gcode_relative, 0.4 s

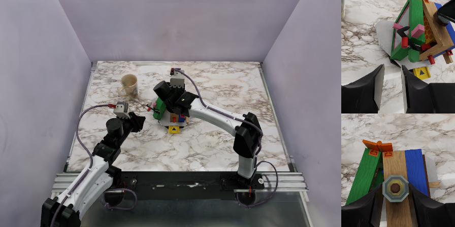R 374 19 195, 86 -6 -51, -8 -100 -1, 38. L 266 182 162, 89 -38 -24, -25 -87 42, 27. Camera -162 46 951, 50 -1 -87, -1 -100 1

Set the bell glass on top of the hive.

T1 G91 G1 X-0.7 Y0.1 Z-0.2 A-0.1 B0.3 C-10.1 S0.0
T2 G91 G1 X0.0 Y0.0 Z0.0 A0.0 B0.0 C0.0 S27.4
